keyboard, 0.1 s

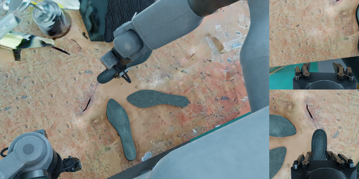R -87 1066 316, -24 97 -3, -66 -14 74, 36. L -205 948 -34, 5 99 -14, 96 -1 29, 65. Camera 1130, 0 97 23, 100 0 0

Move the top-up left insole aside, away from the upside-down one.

R> a9 f4 s8 k3 q2 x15
